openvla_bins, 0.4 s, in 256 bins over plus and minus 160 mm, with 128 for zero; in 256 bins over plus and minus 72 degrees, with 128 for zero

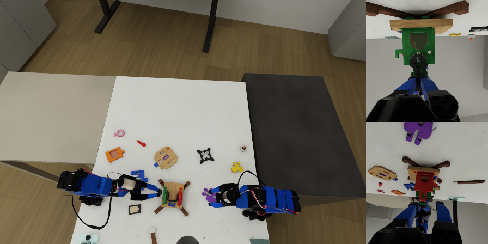R 99 252 637, -76 24 61, -3 92 -40, 30. L -92 239 687, 98 14 16, 5 -89 45, 7. Camera 824, 2 -47 -88

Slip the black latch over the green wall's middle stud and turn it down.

128 128 128 128 128 128 67 134 127 124 130 128 129 0
